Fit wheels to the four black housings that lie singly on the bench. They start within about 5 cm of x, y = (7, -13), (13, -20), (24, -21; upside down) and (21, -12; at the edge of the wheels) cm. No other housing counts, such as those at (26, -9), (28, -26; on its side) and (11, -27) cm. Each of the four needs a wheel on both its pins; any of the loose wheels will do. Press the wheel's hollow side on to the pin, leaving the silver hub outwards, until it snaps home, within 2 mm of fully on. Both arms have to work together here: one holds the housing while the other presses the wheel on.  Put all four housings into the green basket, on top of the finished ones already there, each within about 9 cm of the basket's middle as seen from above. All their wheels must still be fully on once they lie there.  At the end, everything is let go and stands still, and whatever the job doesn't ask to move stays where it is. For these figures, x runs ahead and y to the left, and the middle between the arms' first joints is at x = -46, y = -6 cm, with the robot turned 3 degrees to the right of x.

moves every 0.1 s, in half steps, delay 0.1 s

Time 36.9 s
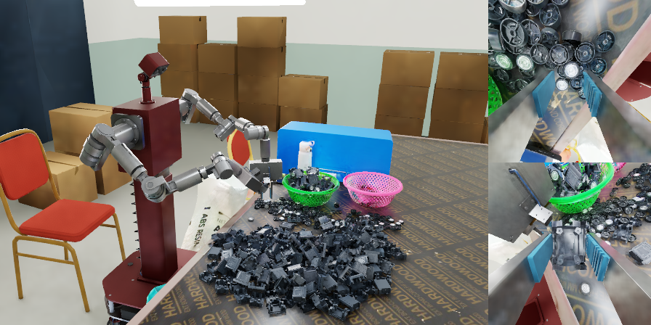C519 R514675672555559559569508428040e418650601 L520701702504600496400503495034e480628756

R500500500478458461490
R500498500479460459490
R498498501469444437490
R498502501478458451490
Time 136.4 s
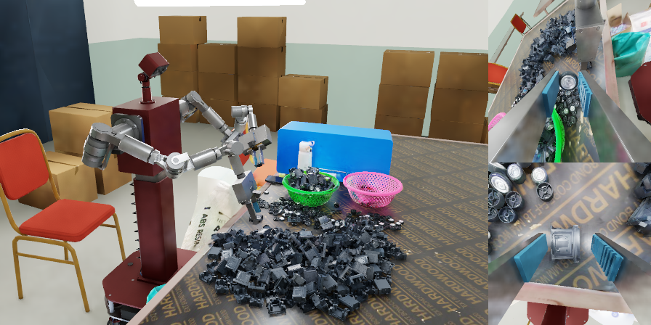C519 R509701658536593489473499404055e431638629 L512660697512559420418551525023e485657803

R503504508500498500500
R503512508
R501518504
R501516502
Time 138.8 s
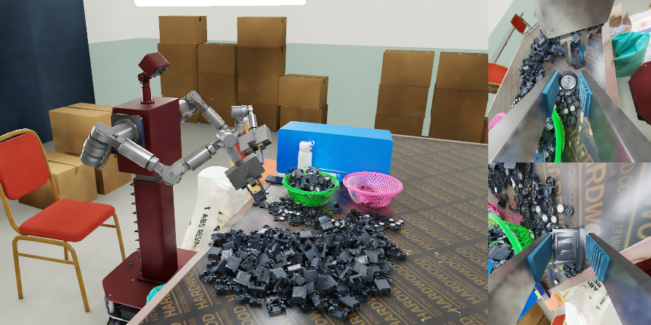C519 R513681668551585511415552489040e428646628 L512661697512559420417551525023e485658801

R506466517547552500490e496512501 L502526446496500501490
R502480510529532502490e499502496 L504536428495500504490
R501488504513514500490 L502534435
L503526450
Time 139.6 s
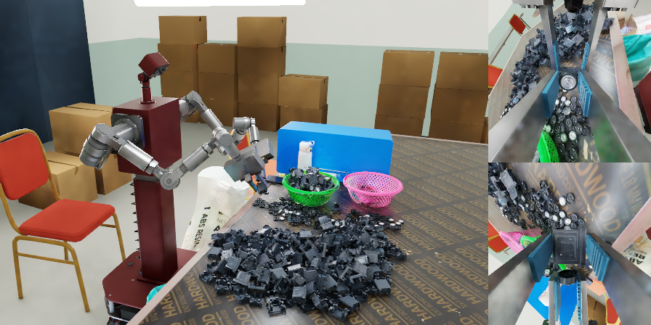C519 R513677671554582518417550525040e427648628 L513671679511557419416550524023e482660790

hold
hold
hold
L498502501498502501490
L498502501497502503490
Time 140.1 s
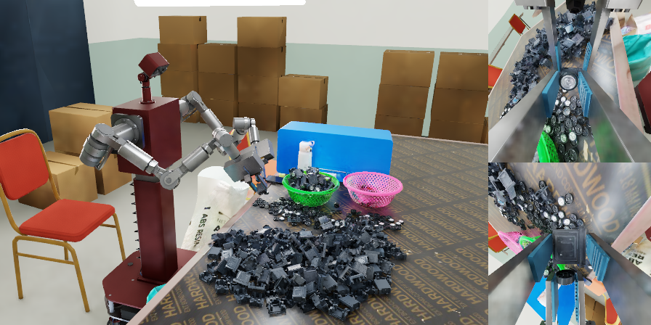C519 R513677671555582518417550525040e427648627 L513670679510557418417550524023e482661790

L499504498
L499506496497502503490
L498508490
L501510485
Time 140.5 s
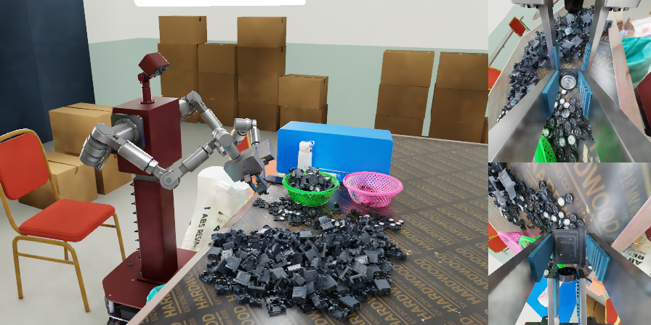C519 R513677671555582518417550525040e427648627 L513672678508556417416548524023e482661790

L500510483
L501510485
L499506492
hold
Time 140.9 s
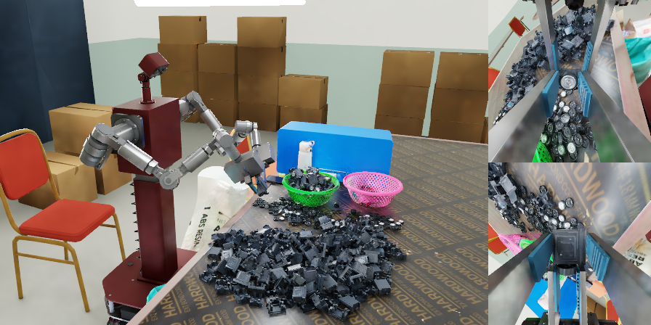C519 R513677669554582517417550525040e427648626 L513674676508556417416548524023e481661788

L499498503
L499498504
hold
hold
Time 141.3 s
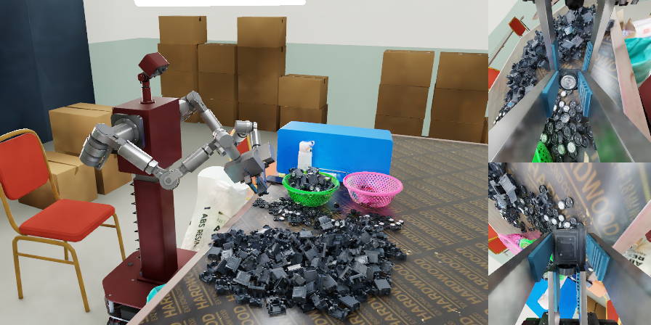C519 R513677669554582517417550525040e427648626 L513673676508556417416548524023e481661788

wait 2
L499502498
L501502496
L502504493
L501506491
L499502496
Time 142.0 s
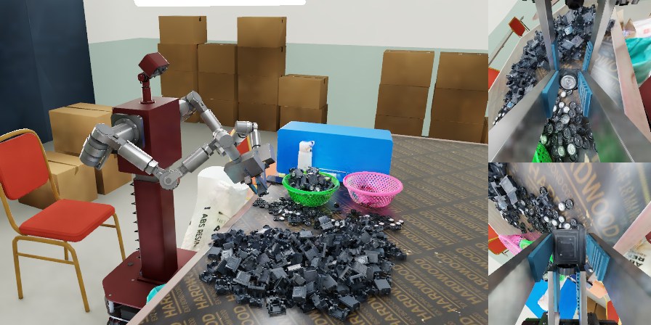C519 R513678668554583516417550525040e427648626 L513674675508556417416548524023e481661788

R499498504 L498498501
R499498504 L499498503
L499498503
L501498502
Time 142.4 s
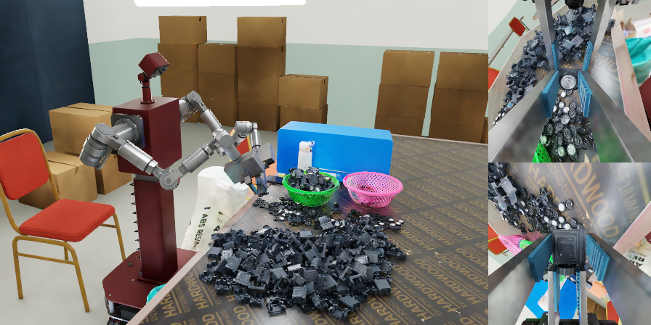C519 R513678669554583516417550525040e427648626 L513674675508556417416548524023e481661788

hold
hold
hold
L500500500502500499514
L499500498502502499512
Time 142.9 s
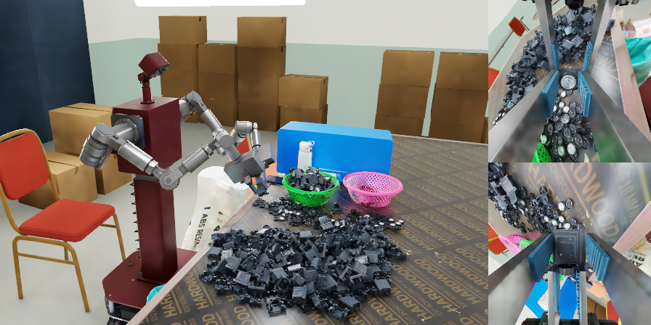C519 R513678669554582516417550525040e427648626 L513674675508556417416548524024e481661788

L499500498500500500508
hold
hold
hold
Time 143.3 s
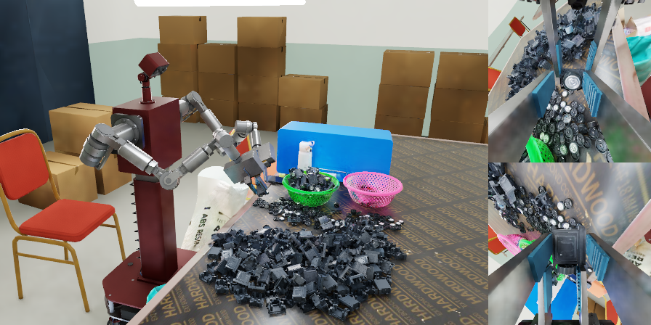C519 R513678669554583516417549525040e427648626 L514673675509556418417549524034e481661788

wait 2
L497496510
L496490518
L500494542509496507500
L506500564517490511500
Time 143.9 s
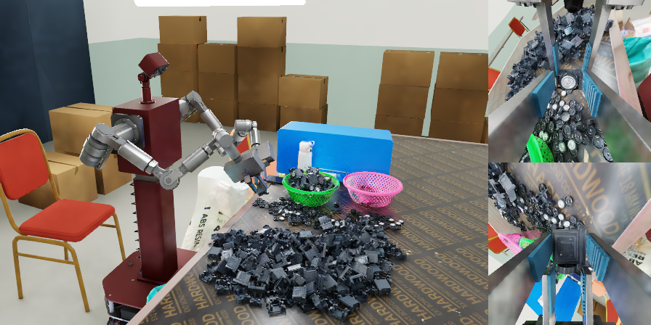C519 R513677670554582517417550525040e427648626 L512673680508559419415545525034e483660790

R500502500492484496490 L513524583533480520500
R500500500487470492490e500492470 L518546598546470528500
R502500499475444484490e495494451 L522554603550464527500
R501500497465418474490 L523558604552462526500
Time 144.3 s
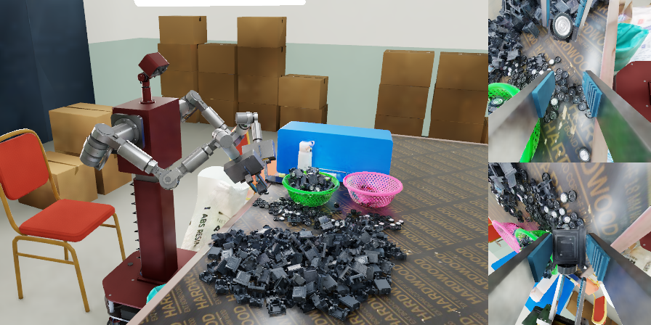C519 R514676672555580523418557497040e426647621 L516681700509581442404522515034e487653792

R499500498460412466490 L523558604553460523500
R500500500459410462490 L521560605554458521500
R500502500457410458490 L517558596548460517500
R500500500458412454490 L517556588545464513500
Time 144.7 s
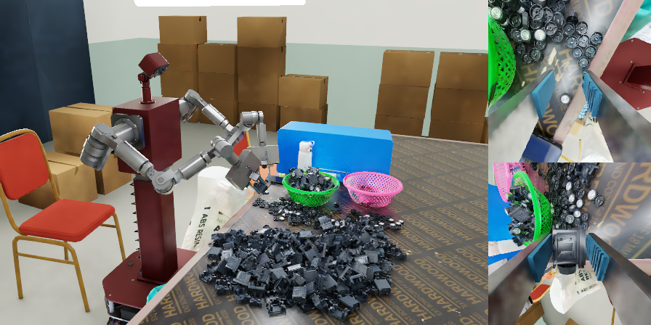C519 R514676672557573538464563431040e423647610 L520694722506598480401504489034e490646788

R499500498458416449490 L511550555531478508500
R497500499460418447490 L506546530516488503500
R499502498458420443490 L502532512507494502500
R500500500457422441490 L499520503
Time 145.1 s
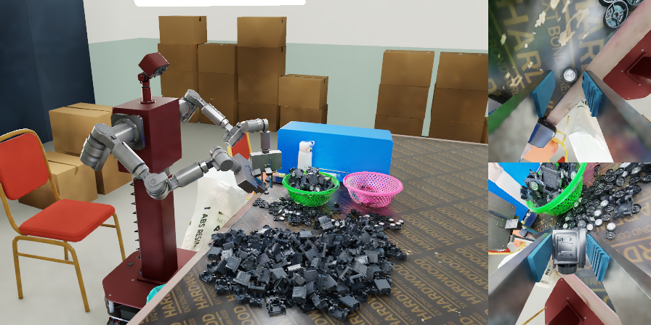C519 R514675672556564553540534415040e420649602 L521703731503600497403503477034e490645785

R500500500460426436490 L500510500
R500500500464432436490e486522497
R499502498478458461490
R500500500479460459490
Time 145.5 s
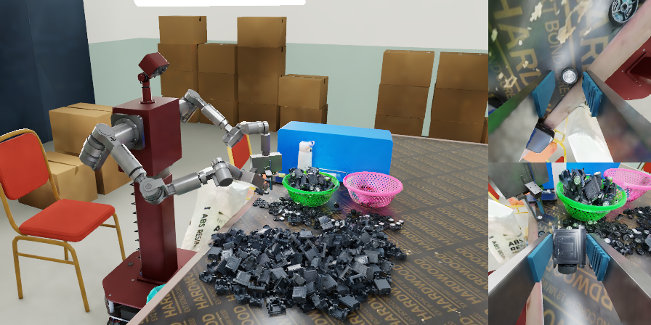C519 R514675672554556563580490441040e417651600 L521704731504600497403503477034e489646785

R500500500467444438490
R500500500476458451490
R498500501487474471490
R500500500493488486490
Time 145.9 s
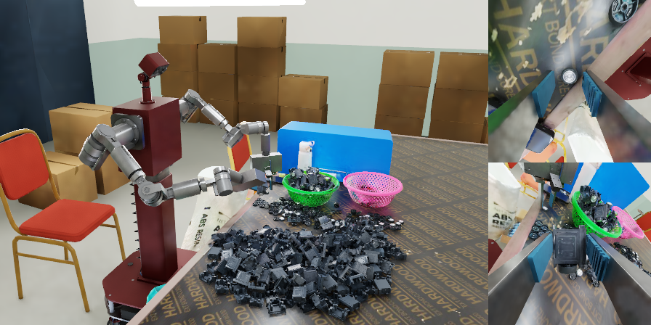C519 R514675672552549570584453472040e416653600 L521704731504600497403503477034e489646785

hold
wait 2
L500502500
L498504501
L498508501
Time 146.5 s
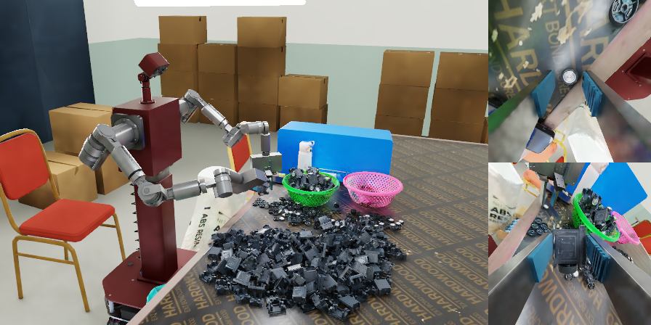C519 R514675672551549571583449475040e416654600 L521704731504600497403503477034e489646785

L500512500
L500514500
L500516500
L500512500
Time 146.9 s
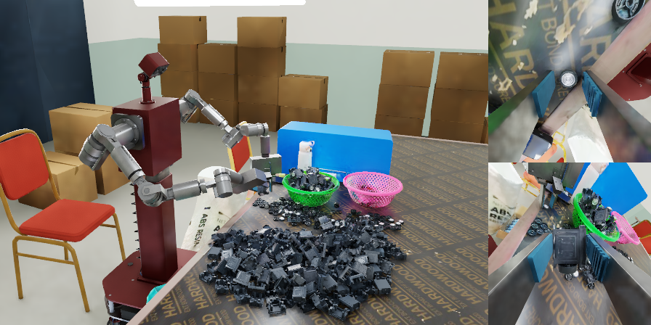C519 R514675672551549571583449475040e416654600 L521707731504600497403503477034e489648785

L500508500
hold
hold
hold
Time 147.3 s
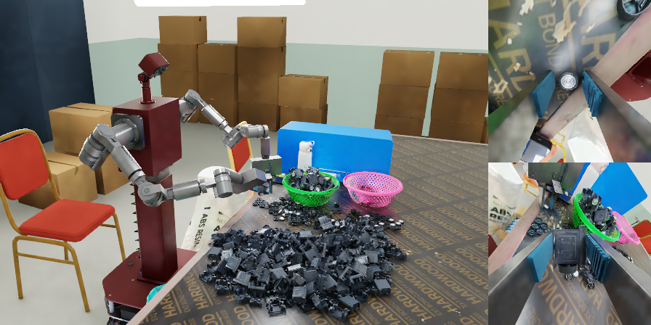C519 R514675672551549571583449475040e416654600 L521708731504600497403503477034e488648785

hold
L500500500500500500466
L500500500500500500466
L500500500500500500478
L500498500500500500478
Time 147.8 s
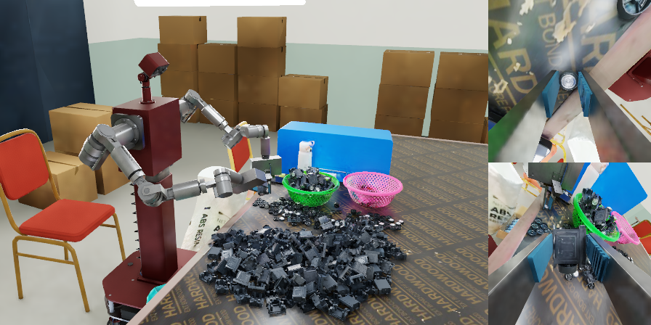C519 R514675672551549571583449475040e416654600 L521708731504600497403503477023e488648785

L500500500500500500478
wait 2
L500490500
L498482501
L497466491493504498490
L498452482489508498490
L494442453470524494490
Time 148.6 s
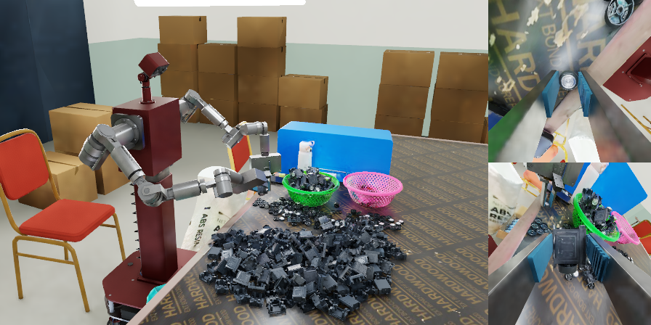C519 R514675672551549571583449475040e416654600 L521702729505600493402503480023e489648787

L488434426454538489490
L483432411443544484490
L481430400438548480490
L481428399436546474490
